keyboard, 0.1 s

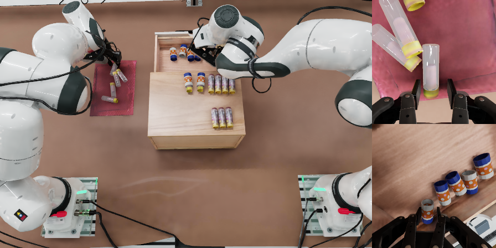R 83 905 641, -6 94 33, -82 -24 51, 40. L -375 1027 656, 13 99 -4, -97 14 21, 41. Camera 1046, -3 95 32, 100 3 0

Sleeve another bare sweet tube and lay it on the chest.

L> s1
